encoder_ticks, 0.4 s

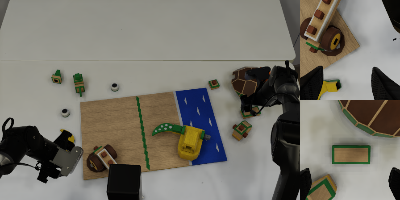R joints -9 122 -93 7 53 -29, 468 -346 78, 24 8 -97, 30 -95 0, 88. L joints -9 65 -37 -18 53 115, 199 222 133, 19 -29 -94, -88 38 -29, 55. Camera -239 -34 1082, 58 3 -82, 6 -100 0
1951,3440,991,2128,2653,1714,88,1944,2791,1628,1846,2650,3361,55

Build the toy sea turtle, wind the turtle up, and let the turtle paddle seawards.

1951,3446,995,2132,2640,1714,90,1944,2791,1628,1846,2650,3361,56
